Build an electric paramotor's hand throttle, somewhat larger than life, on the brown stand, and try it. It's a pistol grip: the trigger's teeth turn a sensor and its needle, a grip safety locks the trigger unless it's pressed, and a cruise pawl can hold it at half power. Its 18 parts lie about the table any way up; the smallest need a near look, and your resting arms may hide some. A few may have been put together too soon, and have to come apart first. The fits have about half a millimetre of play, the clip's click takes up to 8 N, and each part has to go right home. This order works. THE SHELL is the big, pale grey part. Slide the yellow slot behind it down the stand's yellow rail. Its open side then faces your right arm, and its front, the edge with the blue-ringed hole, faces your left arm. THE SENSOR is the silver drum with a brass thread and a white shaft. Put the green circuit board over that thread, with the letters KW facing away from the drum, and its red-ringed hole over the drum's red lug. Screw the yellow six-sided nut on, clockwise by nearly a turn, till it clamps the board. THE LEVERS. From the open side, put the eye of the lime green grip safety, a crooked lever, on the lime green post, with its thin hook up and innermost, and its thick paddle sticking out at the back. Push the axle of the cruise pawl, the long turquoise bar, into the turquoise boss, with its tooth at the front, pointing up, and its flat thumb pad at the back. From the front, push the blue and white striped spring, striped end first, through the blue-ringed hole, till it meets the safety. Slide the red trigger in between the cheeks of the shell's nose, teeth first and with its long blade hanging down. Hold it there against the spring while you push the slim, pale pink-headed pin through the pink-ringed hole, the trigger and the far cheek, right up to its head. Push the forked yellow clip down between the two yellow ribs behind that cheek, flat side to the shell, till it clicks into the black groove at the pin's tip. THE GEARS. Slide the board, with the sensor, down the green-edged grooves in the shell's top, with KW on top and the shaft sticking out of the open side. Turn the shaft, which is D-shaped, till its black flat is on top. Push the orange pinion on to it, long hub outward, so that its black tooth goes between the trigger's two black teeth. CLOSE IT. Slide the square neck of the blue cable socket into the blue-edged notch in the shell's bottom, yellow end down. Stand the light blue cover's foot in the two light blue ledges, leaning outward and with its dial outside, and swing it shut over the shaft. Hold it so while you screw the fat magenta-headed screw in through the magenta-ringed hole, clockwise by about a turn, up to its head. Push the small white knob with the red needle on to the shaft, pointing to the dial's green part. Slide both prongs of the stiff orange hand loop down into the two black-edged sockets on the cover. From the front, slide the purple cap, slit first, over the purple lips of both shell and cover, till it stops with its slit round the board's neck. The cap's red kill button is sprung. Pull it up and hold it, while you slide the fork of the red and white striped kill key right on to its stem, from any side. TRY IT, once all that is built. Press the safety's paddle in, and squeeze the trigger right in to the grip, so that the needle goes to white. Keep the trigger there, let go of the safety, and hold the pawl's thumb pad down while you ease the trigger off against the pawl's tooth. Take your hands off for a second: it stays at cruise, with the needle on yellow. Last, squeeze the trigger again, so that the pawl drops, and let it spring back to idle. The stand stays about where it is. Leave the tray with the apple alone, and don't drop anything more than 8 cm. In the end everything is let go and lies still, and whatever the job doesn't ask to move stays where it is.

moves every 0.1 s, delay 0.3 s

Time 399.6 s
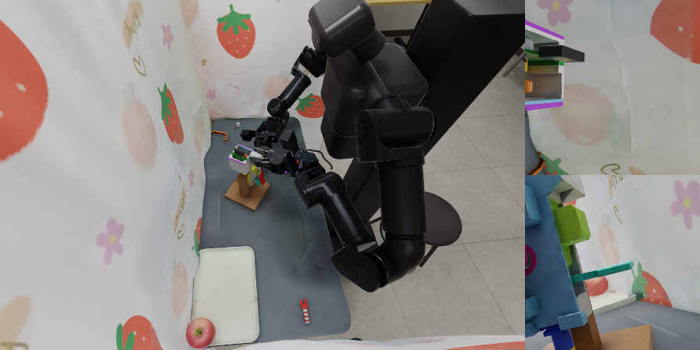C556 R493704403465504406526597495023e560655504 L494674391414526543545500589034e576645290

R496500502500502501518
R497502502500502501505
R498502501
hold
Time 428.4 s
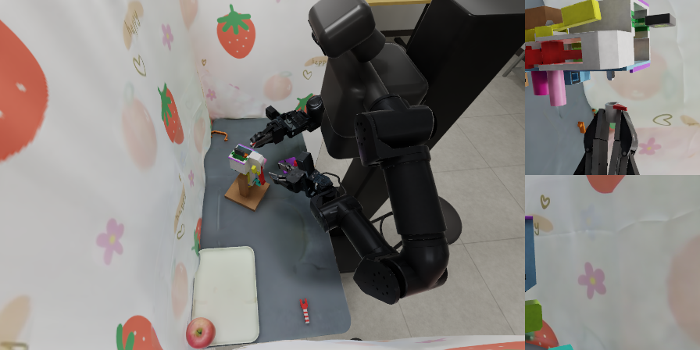C556 R492684413416505446506600500018e602651491 L514691386427534559563499578048e582634282

R497499492499499501490
R497499492
R497499493
R498499496
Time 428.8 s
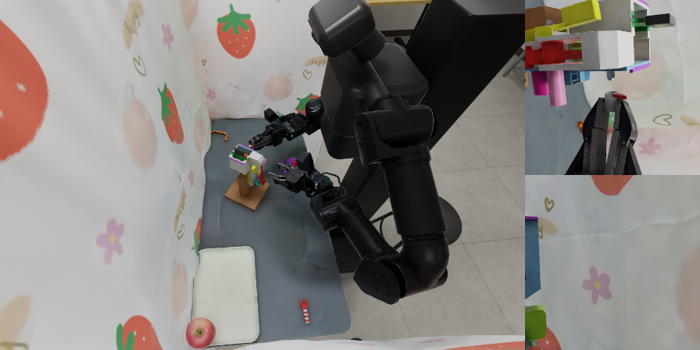C556 R491683410416503445504600499018e601653489 L514691386427534559563499578048e582634282

hold
hold
hold
R499501499498500500490
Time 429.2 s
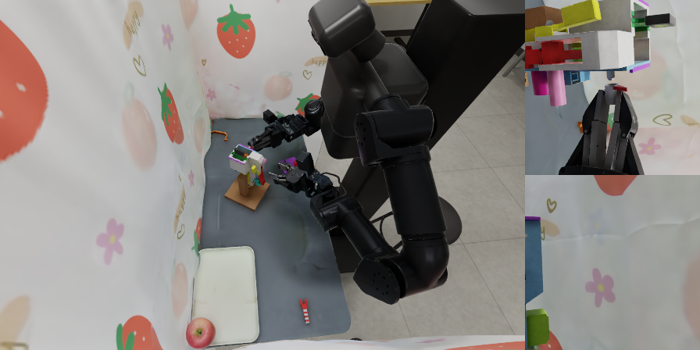C556 R490683408417502445503600498018e600654488 L514691386427534559563499578048e582634282

R499501498
R499501497
R499500497
R499500497
R499500497
R499500497
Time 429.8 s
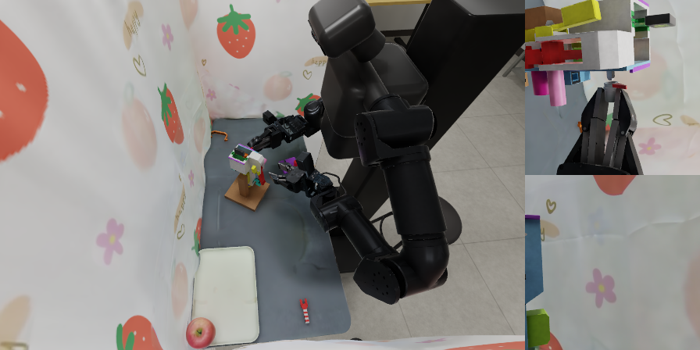C556 R490683407417501445503600497018e600654487 L514691386427534559563499578048e582634282

R499500498
R498500498
R498500498
R498500497
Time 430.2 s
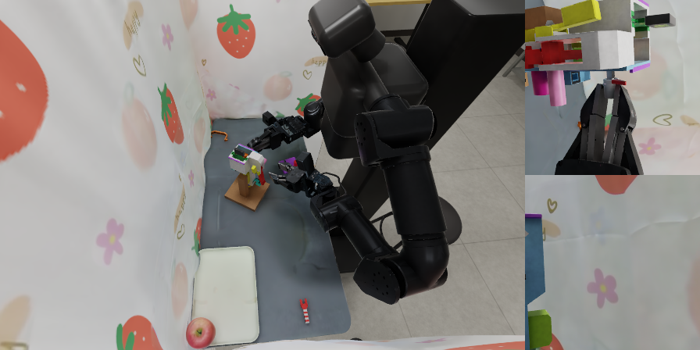C556 R490683406417501445503600497018e599655486 L514691386427534559563499578048e582634282

R498500496
R498500496
R498500496e494503502
R498500497e493502503
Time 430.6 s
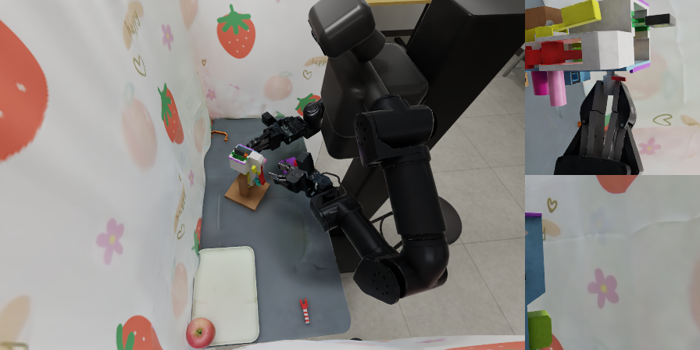C556 R489683405417501445503600497018e599656486 L514691386427534559563499578048e582634282

R499500497
R499500498
R499500498
R499500498
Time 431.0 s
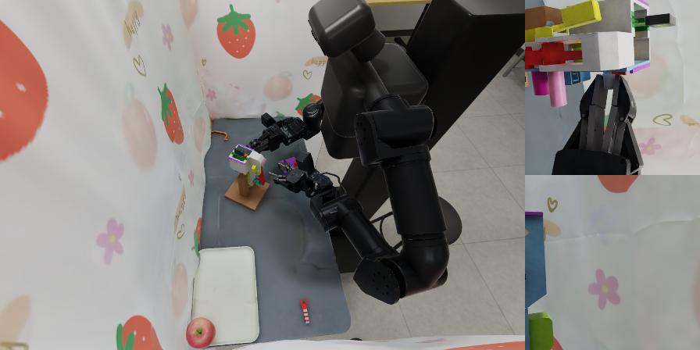C556 R488683403417501445503600497018e597656486 L514691386427534559563499578048e582634282

hold
hold
R500500500
hold
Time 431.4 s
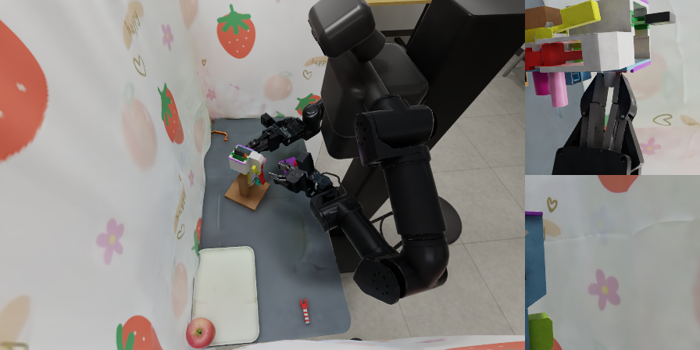C556 R488683403416501445503600497018e597657485 L514691386427534559563499578048e582634282

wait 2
R500500500500500500514
R500500500500500500512
R511502510502500500509
R522503520504501500500
R521505519504501499500
R510512522509501498500
R500517529515502498500
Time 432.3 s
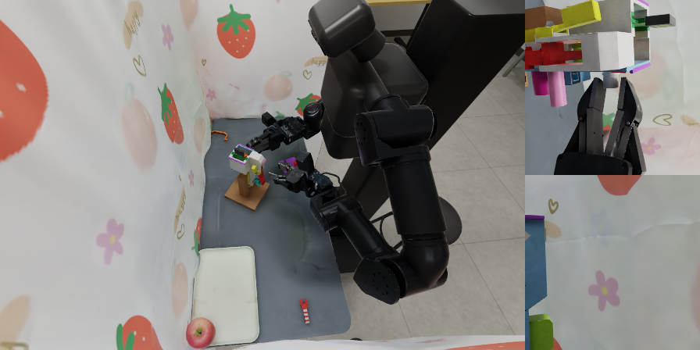C556 R490683405416501445503600498028e598655487 L514691386427534559563499578048e582634282

R499512522511502499500
R497512520511501500500
R493518526516502499500
R493513521511502499500
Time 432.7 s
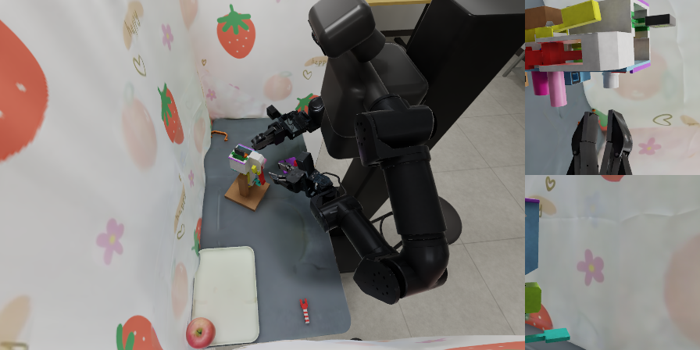C556 R493687415415511448505599512028e601650493 L514691386427534559563499578048e582634282

R493513519510502499500
R491519525515502499500
R492512519511501500500
R491512519511502499500
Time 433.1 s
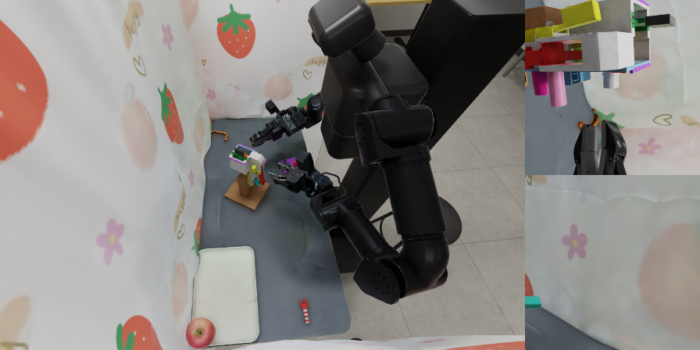C556 R491693423414520452506596529028e601649496 L514691386427534559563499578048e582634282

R489517525516502499500
R491511519511501500500
R491511519511502500500
R489517525515502499500
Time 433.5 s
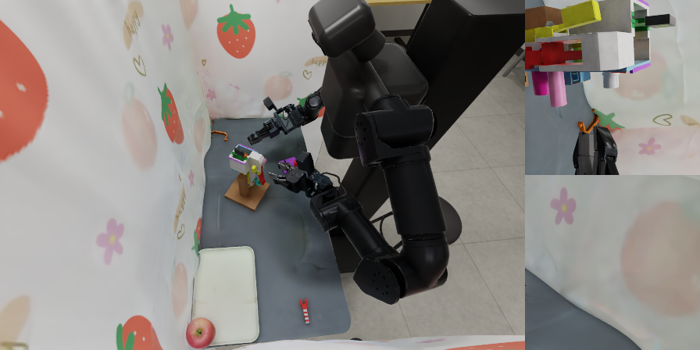C556 R488699431414530459509588546028e599648498 L514691386427534559563499578048e582634282

R491512519510502500500
R490511519511502500500
R488517524516502499500
R490511518511501499500
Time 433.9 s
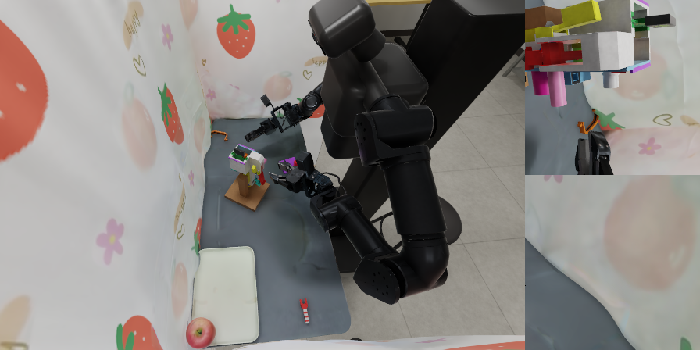C556 R484705439413538467511578561028e596649500 L514691386427534559563499578048e582634282

R489511519510501499500
R486516524515502499500
R488511519511502500500
R487509517510501500500
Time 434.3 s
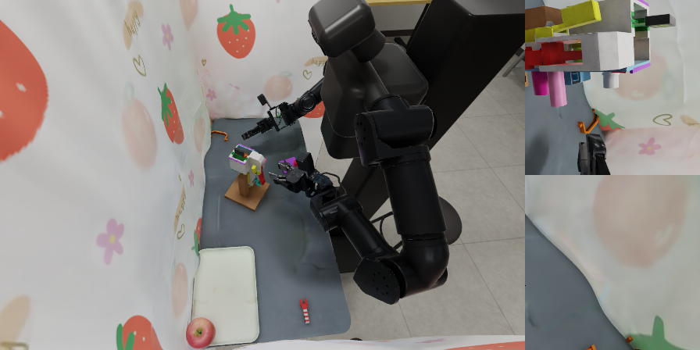C556 R480711447413544477514567573028e593650501 L514691386427534559563499578048e582634282

R485515524515502499500
R488509518511501500500
R486508517511501500500
R482513523516502499500
